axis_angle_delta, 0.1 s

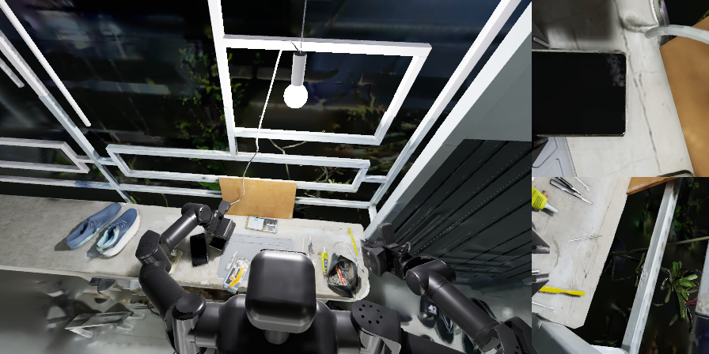R 369 -382 207, 66 24 -71, 34 -94 0, 17. L 458 290 4, 16 -6 -99, -31 -95 0, 76. Camera -73 19 1199, 62 4 -79, 6 -100 0

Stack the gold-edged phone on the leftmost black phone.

right position: 0.0 0.0 0.0; gripper: 1.7
left position: -0.3 0.1 0.7; gripper: 6.2
